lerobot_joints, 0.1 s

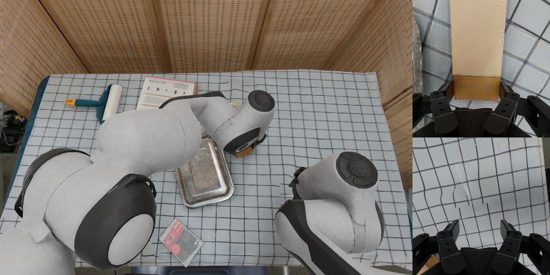R joints 15 -17 -19 -164 -10 148 62, 352 -258 135, 0 1 -100, -98 19 0, 60. L joints -10 47 -29 -98 28 137 -120, 537 -133 20, -3 -1 -100, 40 -92 0, 63. Camera 231 -4 870, 37 1 -93, 5 -100 1
{"right_j1.pos": 14.9, "right_j2.pos": -17.0, "right_j3.pos": -18.7, "right_j4.pos": -164.5, "right_j5.pos": -9.7, "right_j6.pos": 148.2, "right_j7.pos": 61.6, "right_grip.pos": 71, "left_j1.pos": -9.5, "left_j2.pos": 47.0, "left_j3.pos": -28.7, "left_j4.pos": -98.3, "left_j5.pos": 28.4, "left_j6.pos": 136.7, "left_j7.pos": -120.0, "left_grip.pos": 74}

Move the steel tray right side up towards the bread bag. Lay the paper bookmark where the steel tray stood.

{"right_j1.pos": 14.9, "right_j2.pos": -17.0, "right_j3.pos": -18.7, "right_j4.pos": -164.5, "right_j5.pos": -9.7, "right_j6.pos": 148.2, "right_j7.pos": 61.6, "right_grip.pos": 71, "left_j1.pos": -11.8, "left_j2.pos": 48.1, "left_j3.pos": -27.2, "left_j4.pos": -96.2, "left_j5.pos": 29.5, "left_j6.pos": 136.8, "left_j7.pos": -122.2, "left_grip.pos": 63}
